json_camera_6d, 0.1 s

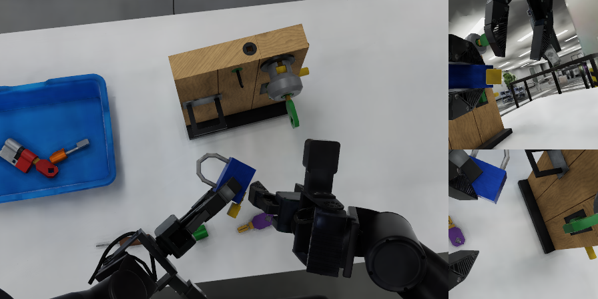R 95 72 1007, -19 -19 96, 98 8 20, 68. L 11 66 1024, 74 -66 13, -20 -3 98, 28. Camera 1178, 0 -22 -98
{"right": {"position": [0.095, 0.072, 1.007], "rotation": [0.120, -0.978, -0.173, 0.975, 0.083, 0.204], "gripper": 0.068}, "left": {"position": [0.011, 0.066, 1.024], "rotation": [0.645, 0.749, 0.154, -0.198, -0.031, 0.980], "gripper": 0.028}}

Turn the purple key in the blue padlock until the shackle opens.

{"right": {"position": [0.099, 0.073, 1.016], "rotation": [-0.043, -0.985, -0.168, 0.974, -0.079, 0.213], "gripper": 0.067}, "left": {"position": [0.012, 0.066, 1.024], "rotation": [0.646, 0.748, 0.153, -0.197, -0.030, 0.980], "gripper": 0.000}}
